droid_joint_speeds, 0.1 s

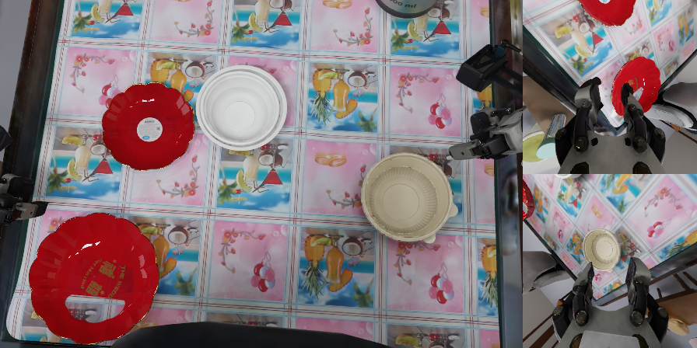R joints -19 -34 26 -72 7 -31 78, 475 -293 168, 5 52 -85, 67 -65 -36, 59. L joints 88 -45 -99 -93 11 -33 -81, 355 351 110, 21 -58 -79, -49 -76 42, 33. Camera 186 -11 1020, 25 2 -97, 7 -100 0

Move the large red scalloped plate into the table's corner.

[0.00, 0.00, 0.00, 0.00, 0.00, 0.00, 0.00, 0.50, -0.05, 0.09, 0.15, 0.06, -0.04, 0.03, 0.03, 0.74]
